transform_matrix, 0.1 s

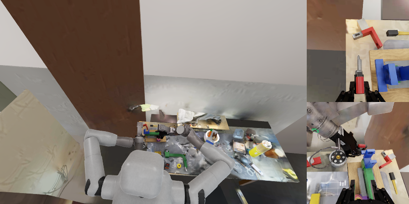R 448 -44 139, 16 75 -64, 98 -6 18, 32. L 462 96 45, 61 4 -79, 6 -100 0, 19. Camera -102 -39 1193, 65 4 -76, 8 -100 2
right matrix: -0.094 0.983 0.160 0.448 0.657 -0.060 0.752 -0.044 0.748 0.176 -0.640 0.139; gripper: 0.032
left matrix: 0.788 0.059 0.612 0.462 0.048 -0.998 0.035 0.096 0.613 0.001 -0.790 0.045; gripper: 0.019

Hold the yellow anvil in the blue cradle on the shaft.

right matrix: -0.097 0.975 0.198 0.434 0.638 -0.092 0.764 -0.054 0.764 0.200 -0.614 0.138
left matrix: 0.789 0.059 0.612 0.462 0.047 -0.998 0.035 0.097 0.613 0.002 -0.790 0.045; gripper: 0.005
